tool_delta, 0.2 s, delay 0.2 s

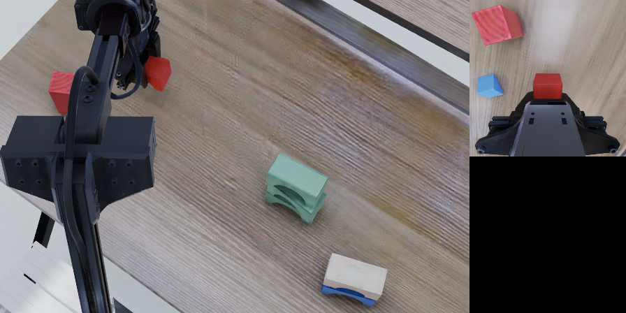R -110 783 451, 2 100 -2, 35 1 94, 29. Camera 848, 0 92 39, 100 0 0

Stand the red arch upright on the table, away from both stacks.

R504505524498503501487
